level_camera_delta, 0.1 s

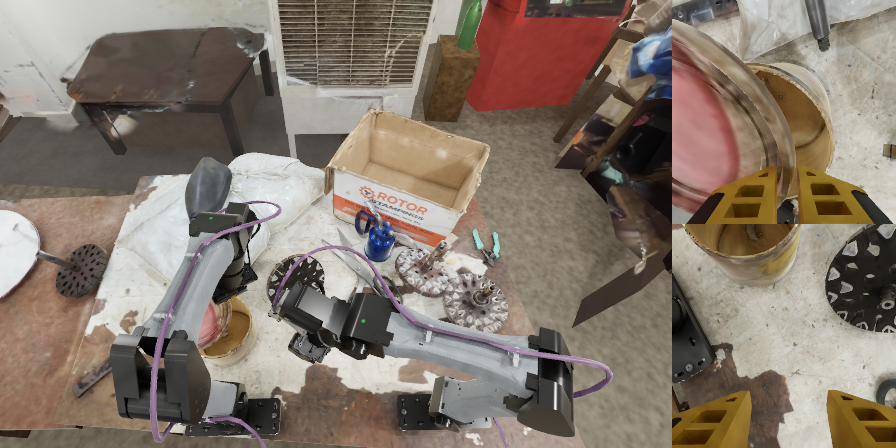R -56 706 210, -43 88 22, 46 0 89, 39. L -232 733 300, -25 96 -8, 77 25 59, 7. Camera 899, 1 83 56, 100 -1 0

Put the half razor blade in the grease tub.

R500500500500500500501 L523506495494500498493
